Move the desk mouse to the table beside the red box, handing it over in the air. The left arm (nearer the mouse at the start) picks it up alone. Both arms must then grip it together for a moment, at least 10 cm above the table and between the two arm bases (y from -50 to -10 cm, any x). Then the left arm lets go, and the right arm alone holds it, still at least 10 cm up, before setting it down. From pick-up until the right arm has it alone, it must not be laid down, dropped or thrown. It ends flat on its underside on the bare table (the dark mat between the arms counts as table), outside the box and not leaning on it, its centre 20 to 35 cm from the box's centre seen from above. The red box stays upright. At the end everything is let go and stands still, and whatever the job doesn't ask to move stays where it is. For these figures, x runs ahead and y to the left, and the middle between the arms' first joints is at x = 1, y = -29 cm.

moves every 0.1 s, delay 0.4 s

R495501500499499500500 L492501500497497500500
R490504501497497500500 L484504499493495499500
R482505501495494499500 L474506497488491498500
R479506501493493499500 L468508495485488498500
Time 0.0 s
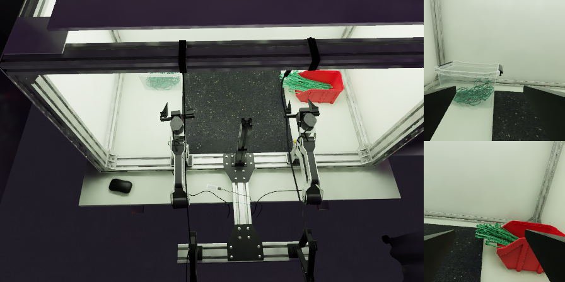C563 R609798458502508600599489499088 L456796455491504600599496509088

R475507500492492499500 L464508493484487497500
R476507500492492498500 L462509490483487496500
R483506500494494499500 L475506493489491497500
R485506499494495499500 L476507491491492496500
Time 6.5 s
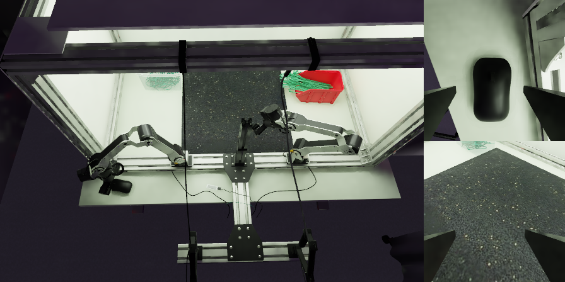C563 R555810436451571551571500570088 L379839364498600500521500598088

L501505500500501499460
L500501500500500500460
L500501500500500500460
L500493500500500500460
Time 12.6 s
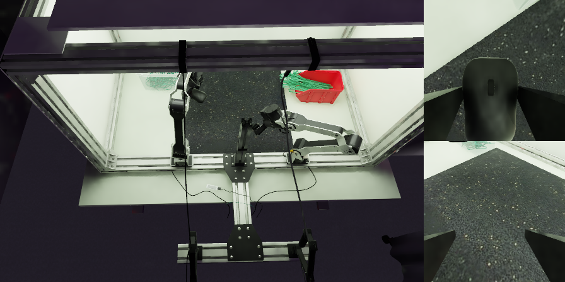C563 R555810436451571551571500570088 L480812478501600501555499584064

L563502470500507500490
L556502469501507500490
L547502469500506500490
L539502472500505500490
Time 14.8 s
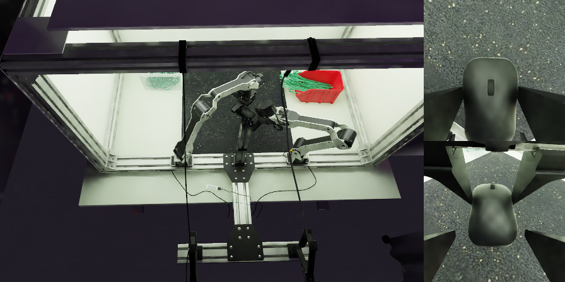C563 R549812442450571551571500570088 L539814452501600500570499571064

R494501506
R494501507
R494500505
R496500503500500500460
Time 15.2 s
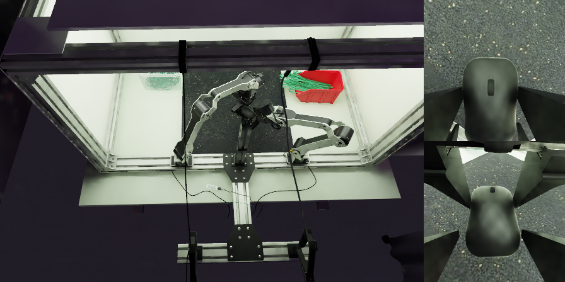C563 R547813444451571550571500570079 L539814452501600500570499571064

R498500501500500500460
R498499501500499501460
R499499501500499501460
R498499500500500501460
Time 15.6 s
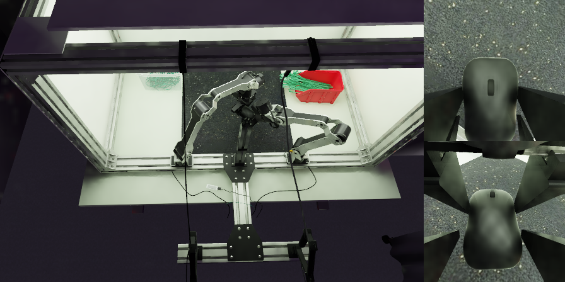C563 R545814446451571550572499570072 L539814452501600500570499571064

R499499500500500501460
hold
hold
hold
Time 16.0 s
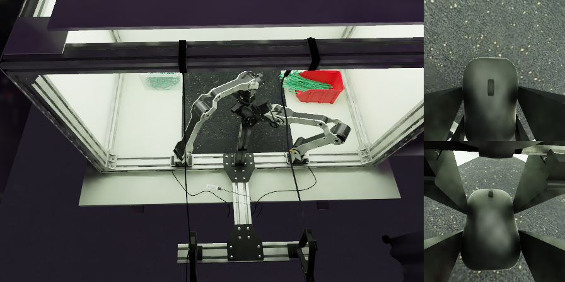C563 R545814446451571550571499570063 L539814452500600500570500571064

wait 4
L501500500500500499525
L501500500500500499525
L500500500500500500521
L497500498
L498500498
hold
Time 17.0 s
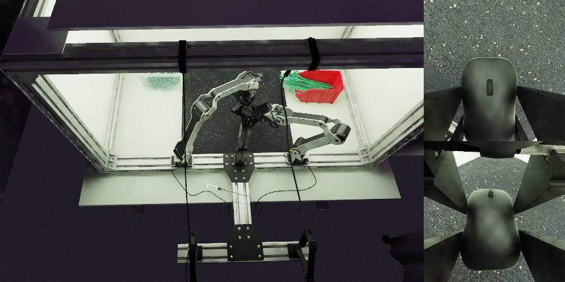C563 R545814446450571550571500571063 L539815453501600501570499571075

hold
R502500498 L496490503501500499500
R503500496 L493480507503500497500
R512499498 L487470511507500493500
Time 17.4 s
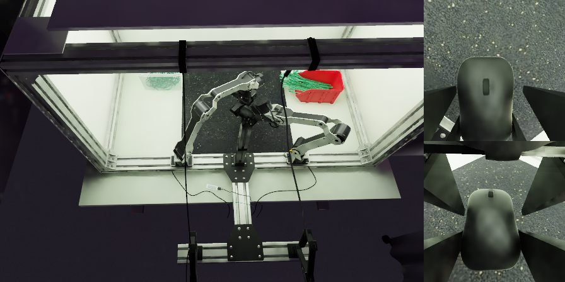C563 R545814446450571550571500571063 L539815453501600501570499571087

R519499499 L481466512509500491500
R515499500 L485476507506499494500
R519499504 L485484504505499496500
R525500508 L483487503505500496500
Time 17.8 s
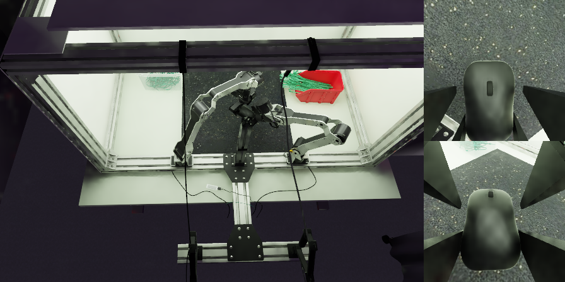C563 R546813446450571550571500570063 L538811454503600502571496571087

R532501513501505500490 L483488502504499496500
R533502515501508500490 L487487501504499496500
R531504516501509500490 L493493501
R530506518501511500490 L497497501
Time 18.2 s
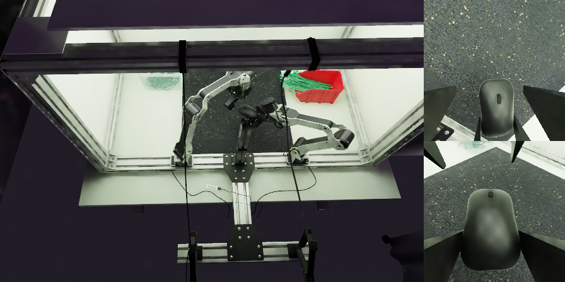C563 R552814446450571549570500571063 L532802456511599510570485570087

R529509518501513500490
R527510518501514500490
R526514518500515500490
R525517518499516500490
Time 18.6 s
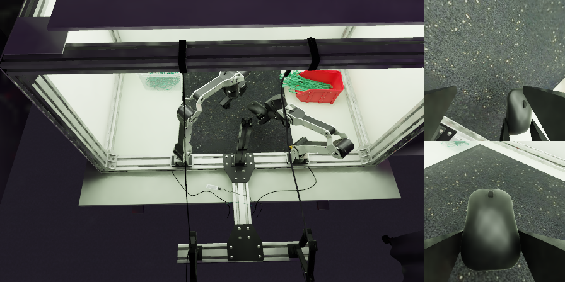C563 R564815452455571554577500564063 L528799456514598514569480569087

R524522516499515500490
R523525514499514499490
R521529511498513499490
R519532510497511499490
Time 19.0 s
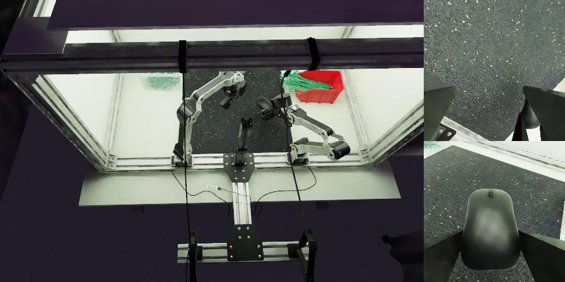C563 R573818459465570563587500549063 L528799456514598514569480569087

R515533507497507499490
R512532504497505499490
R509528501497503499490
R507524499497502499490
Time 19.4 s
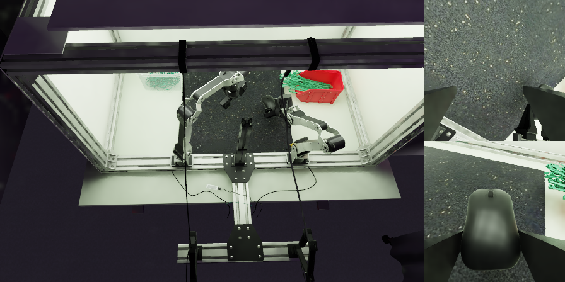C563 R581826466477569569595500532063 L528799457515598514569480569087

R505520498
R504517498
R503514498
R502511498
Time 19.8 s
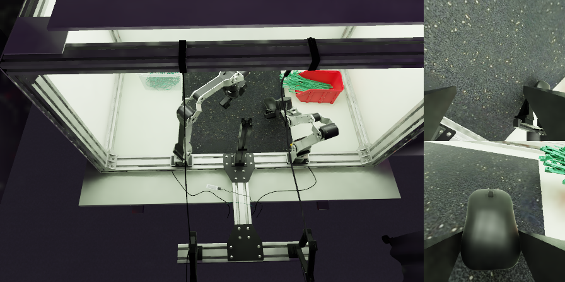C563 R585835468481569570597500526063 L528799457515598514569480569087

R501510498
R501510498
R501511498
R501509497
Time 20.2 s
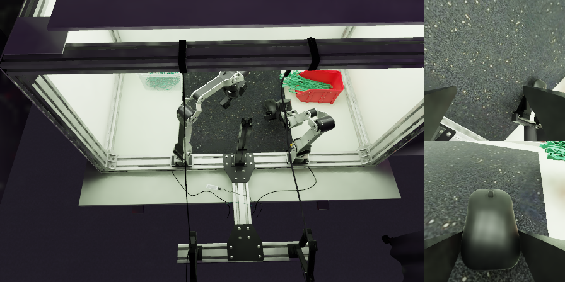C563 R586839469482570569597500525063 L528799457515598514569480569087

R501506497498499499525
R501503498499499499525
R501501499500500500521
R501502499
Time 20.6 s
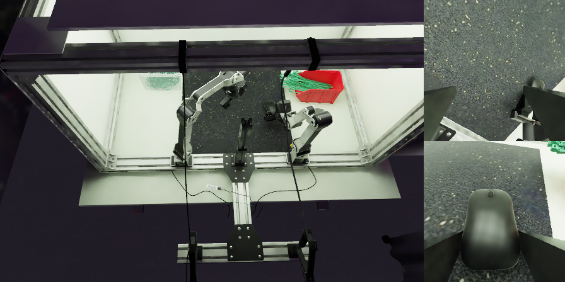C563 R586842469482570569597500525063 L528799457515598514569480569087

R501502499
R501502498
R500501498
hold
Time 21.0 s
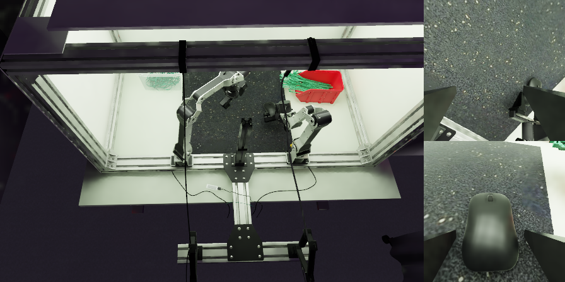C563 R586843469482570569597500525086 L528799457515598514569480569087

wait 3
R501494498
R501488497
R501474495
R501464494
R501455495505500501500
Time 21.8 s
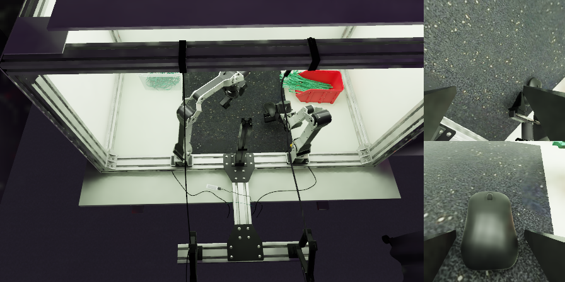C563 R586843468483571568597500525087 L528799457515598514569480569087

R501452496506500502500
R500459497506500502500
R500467499506500502500
R499480500504500501500
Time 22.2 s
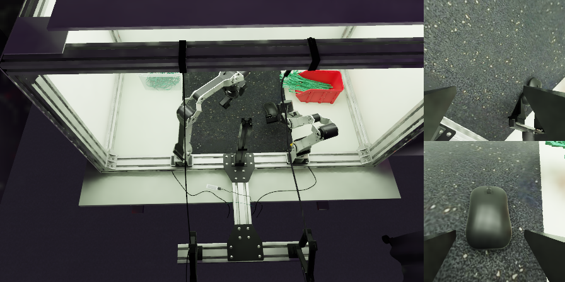C563 R588838463484575564597499525087 L528799457515598514569480569087

R499489502503500501500
R499495502
R499497501
R500497501
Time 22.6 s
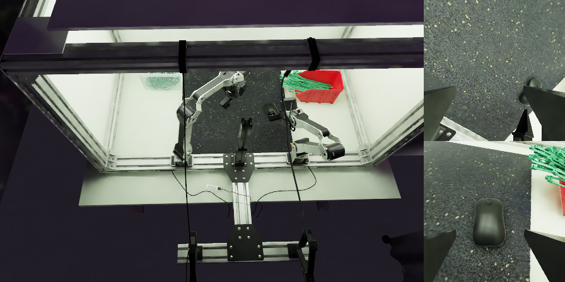C563 R589827460483573567597499525087 L528799457515598514569480569087

R500497501
R500498501
hold
hold
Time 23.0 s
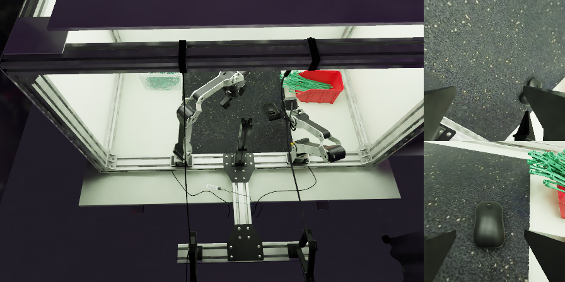C563 R588825460483572568597499525087 L528799457515598514569480569087

hold
hold
hold
hold
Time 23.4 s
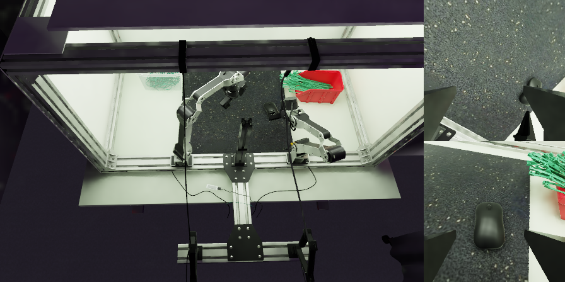C563 R588825460483571568597499525087 L528799457515598514569480569087

hold
hold
hold
hold
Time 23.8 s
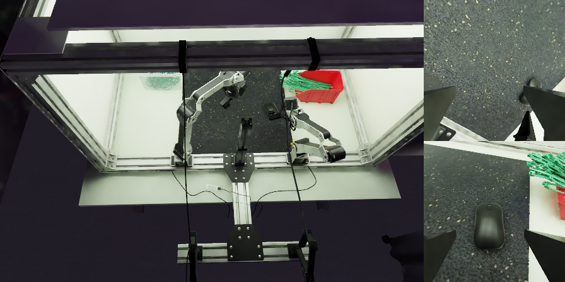C563 R588825461483571568597499525087 L528799457515598514569480569087

hold
hold
hold
hold
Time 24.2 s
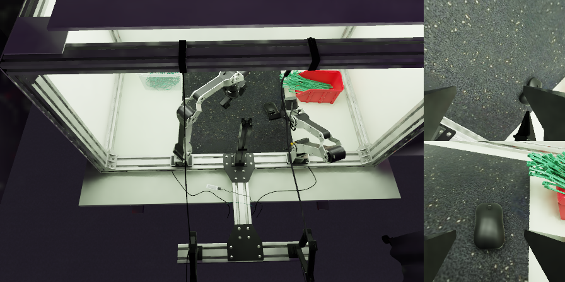C563 R588825461483571568597499525087 L528799457515598514569480569087

hold
hold
hold
hold
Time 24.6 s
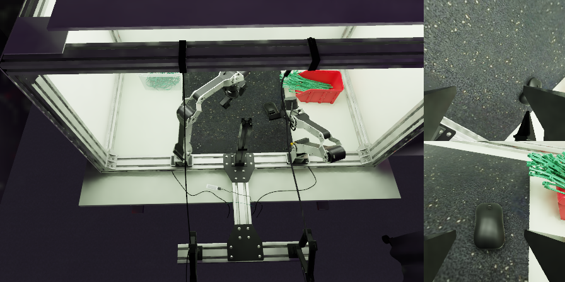C563 R588825461483571568597499525087 L528799457515598514569480569087

done
